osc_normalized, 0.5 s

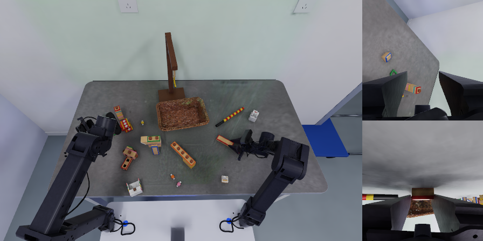R 373 -302 17, 47 73 -49, -84 54 1, 31. L 287 348 300, 54 60 -59, 51 32 80, 46. Camera -92 -8 955, 56 -2 -83, -3 -100 1

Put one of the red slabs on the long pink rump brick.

[0.060, 0.133, 0.275, -0.043, -0.024, 0.121, 1.00, 0.079, -0.250, -0.175, -0.294, -0.051, -0.181, -0.06]
